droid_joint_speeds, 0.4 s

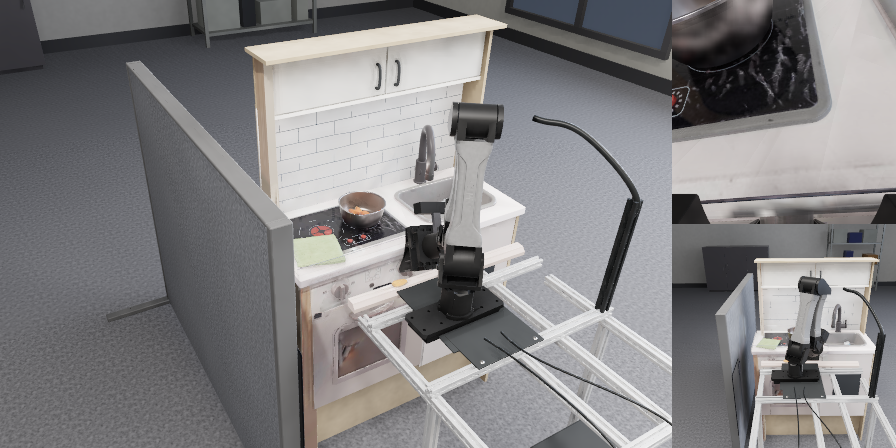R joints -37 109 8 56 -37 -14, 244 -69 -58, 81 14 -57, -1 -97 -25, 38. Camera -691 665 801, 74 -42 -53, -49 -87 1

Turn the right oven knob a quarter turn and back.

[0.47, -0.08, -0.13, 0.17, 0.62, -0.09, 0.64]
